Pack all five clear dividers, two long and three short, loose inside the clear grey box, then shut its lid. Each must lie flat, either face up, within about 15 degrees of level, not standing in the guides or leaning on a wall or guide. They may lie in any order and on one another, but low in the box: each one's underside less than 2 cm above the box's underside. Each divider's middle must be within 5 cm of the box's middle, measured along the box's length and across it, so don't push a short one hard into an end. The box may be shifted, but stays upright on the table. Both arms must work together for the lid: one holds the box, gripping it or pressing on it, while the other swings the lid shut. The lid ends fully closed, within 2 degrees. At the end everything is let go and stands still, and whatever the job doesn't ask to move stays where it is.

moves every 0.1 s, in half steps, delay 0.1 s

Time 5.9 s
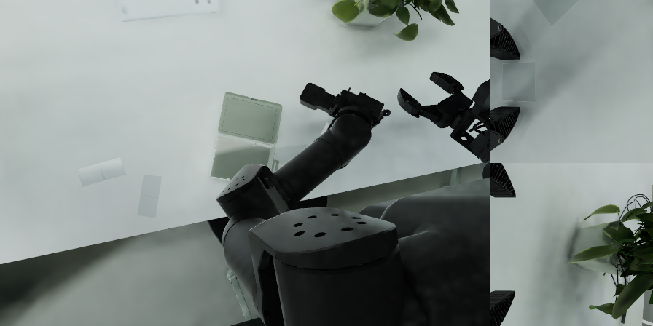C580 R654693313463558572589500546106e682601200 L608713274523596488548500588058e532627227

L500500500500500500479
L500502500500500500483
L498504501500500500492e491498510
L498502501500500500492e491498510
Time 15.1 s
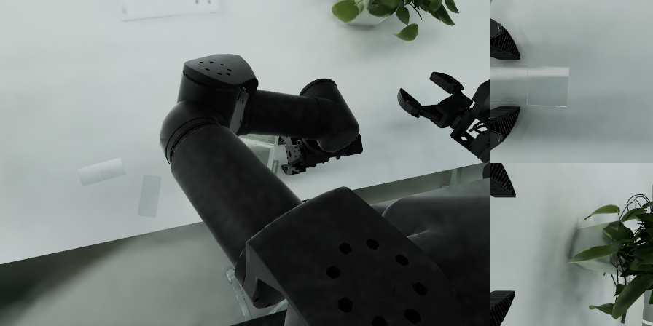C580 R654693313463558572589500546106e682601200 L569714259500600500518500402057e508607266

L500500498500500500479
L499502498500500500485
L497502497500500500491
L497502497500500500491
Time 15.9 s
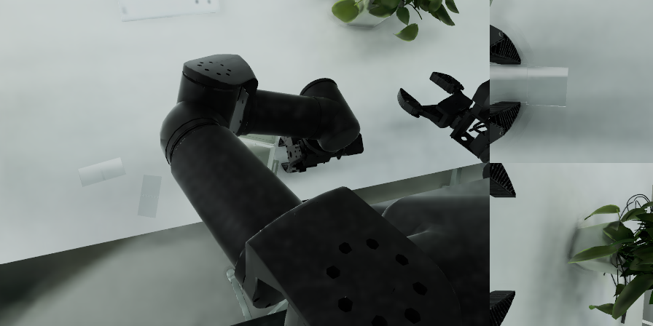C580 R654693313463558572589500546106e682601200 L569713259501600500518500402046e508607266

hold
L503496497
L509490496
L513448499
L510412500
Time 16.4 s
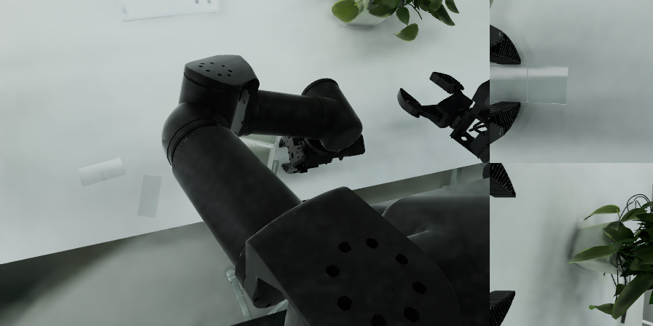C580 R654693313463558572589500546106e682601200 L569711258499600500518500402046e507607265

L501416502501478496490e465484500
L489436502501454496490e448484486
L470466505500442500490
L473486500498438500490
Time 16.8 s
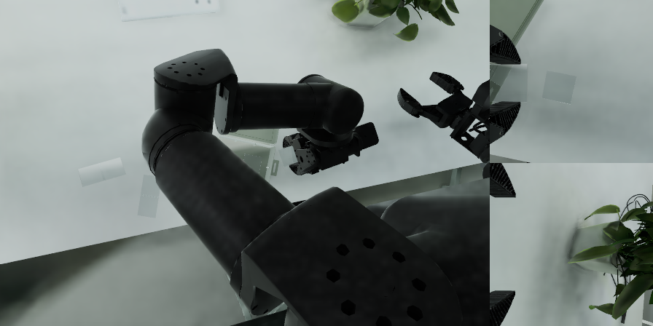C580 R654693313463558572589500546106e682601200 L568696258500600500540500408046e500605263

L471498493498436500490
L473500494500436498490
L471500491498438500490
L472498489498438500490
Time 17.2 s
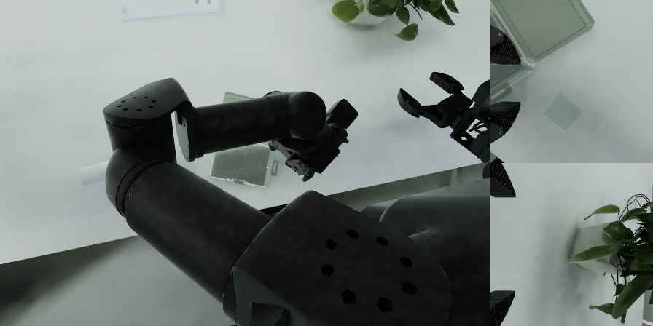C580 R654693313463558572589500546106e682601200 L561696258500600500577500437046e488605251

L473498494500436498490
L471500491499436498490
L471500491498436500490
L471500491498436500490
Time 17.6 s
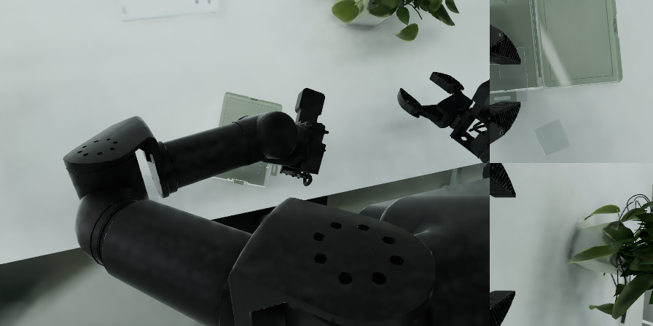C580 R654693313463558572589500546106e682601200 L555696257501600500598500480046e480604237

L474500490498438500490
L471500491498438500490
L473498492498436500490
L473500492500436500490
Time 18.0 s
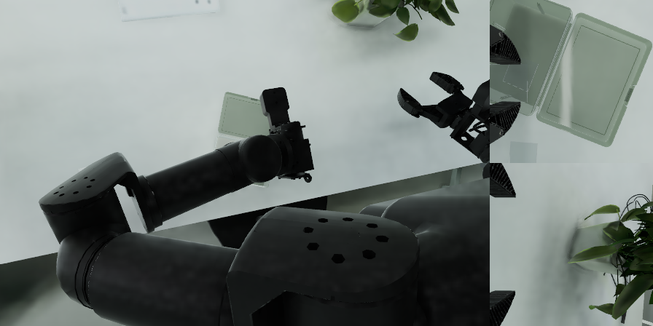C580 R654693313463558572589500546106e682601200 L549696257500600500596500527046e475602226

L474500490500438498490
L474500490499438498490
L473500492498436500490
L475500492499436498490
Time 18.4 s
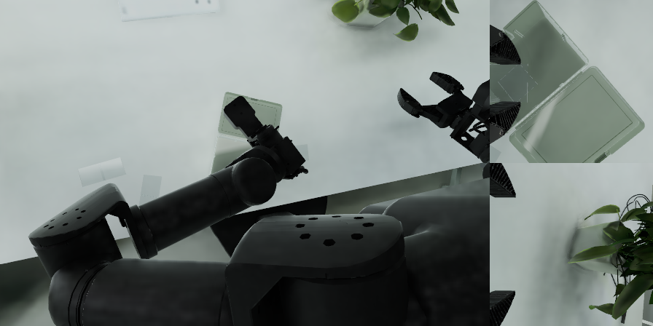C580 R654693313463558572589500546106e682601200 L542697256500600500573500568046e474601216

L476500490499438498490
L473500494500438500490
L479500495500442498490e517512461
L483500494499446498490e519512463
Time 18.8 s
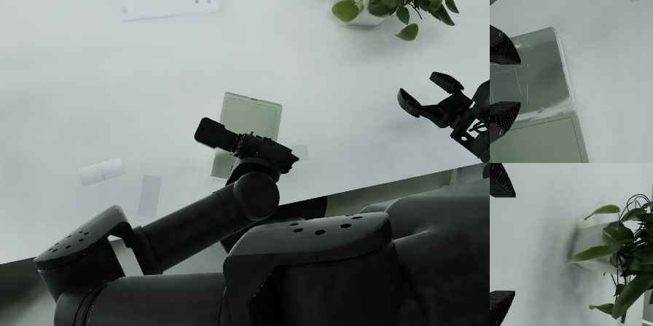C580 R654693313463558572589500546106e682601200 L536697255500600501534500594046e475602210

L491500496499470498490
L502498500500492498490
L503498503
L504498501
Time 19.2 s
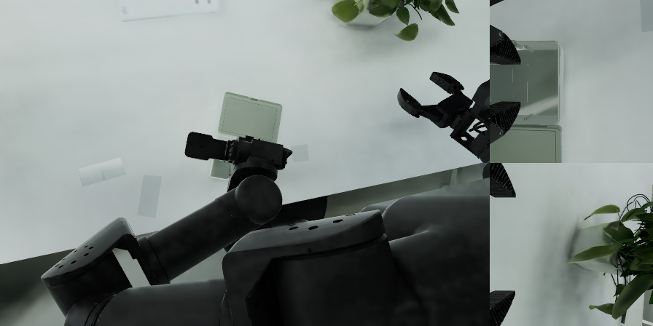C580 R654693313463558572589500546106e682601200 L533697254500600500516500599046e477603206

L504498501
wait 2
L504530501
L506562499500496500490
L500568498
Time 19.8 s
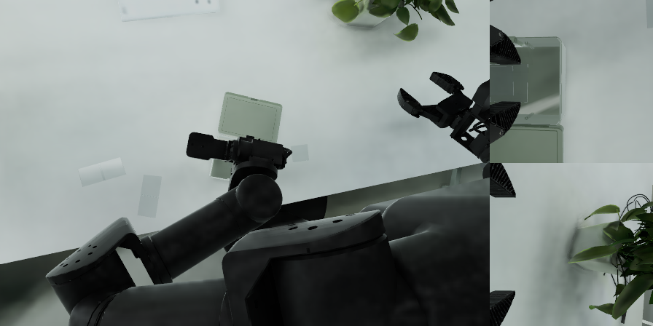C580 R654693313463558572589500546106e682601200 L535701255501600501516499599046e479604206

L499562498
L496538499500500502514
L496516499500500502508
L500504502500500500505
